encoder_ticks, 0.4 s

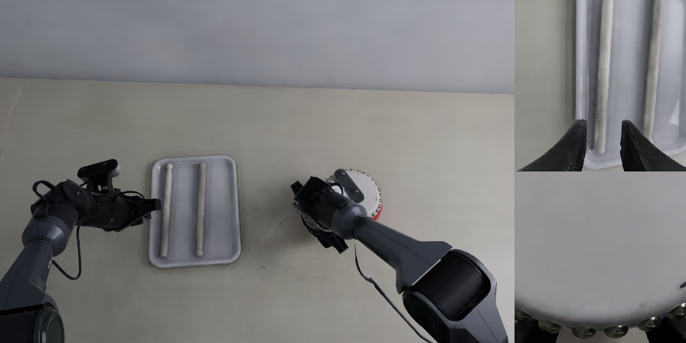R joints 42 123 -84 -18 56 106, 353 -76 50, 21 -18 -96, -80 -59 -6, 58. L joints 11 93 -51 -31 42 24, 328 293 114, 32 -28 -90, 9 -94 33, 24. Camera -10 57 944, 47 1 -88, 4 -100 1
2524,3442,1089,1846,2689,3250,58,2174,3103,1472,1696,2529,2321,24

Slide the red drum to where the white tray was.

2418,3464,1049,1848,2719,3253,58,2174,3103,1472,1696,2529,2321,25
